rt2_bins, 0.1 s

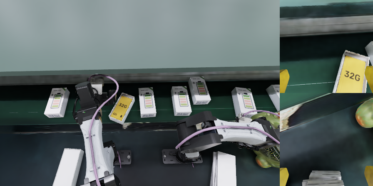R 57 -409 135, 31 -15 -94, -32 -95 5, 93. L 273 218 217, 80 -4 -59, -4 -100 2, 94. Camera -138 28 849, 54 0 -84, -2 -100 -1

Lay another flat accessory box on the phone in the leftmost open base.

0 122 130 127 128 128 130 0 128 128 128 128 128 128 0
